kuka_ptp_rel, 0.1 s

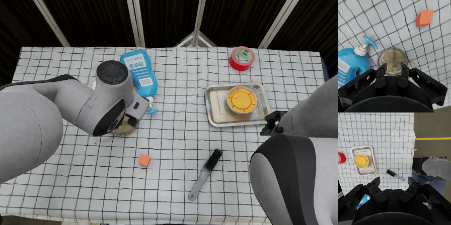R joints -1 -40 0 -153 -1 112 45, 331 -256 308, -2 -2 -100, -100 0 2, 85. L joints -9 15 -4 -137 17 151 41, 492 150 76, 4 12 -99, -92 40 1, 43. Camera 220 -20 827, 37 0 -93, 3 -100 1

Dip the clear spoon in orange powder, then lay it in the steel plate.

L: PTP_REL {A1 -0.09, A2 -2.02, A3 -0.07, A4 0.25, A5 -1.05, A6 -2.23, A7 0.88}
L: GRIP(42.9)
